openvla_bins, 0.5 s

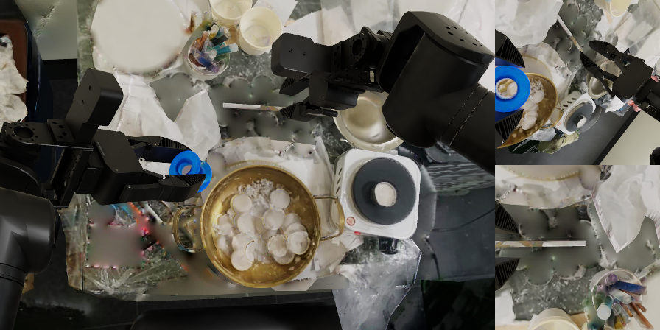R 69 -103 895, -46 16 87, 2 -98 19, 27. L -79 5 757, 76 3 65, 46 68 -57, 47. Camera 877, 17 -19 -97

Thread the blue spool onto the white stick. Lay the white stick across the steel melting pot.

126 131 140 128 128 128 75 128 128 128 128 128 128 4
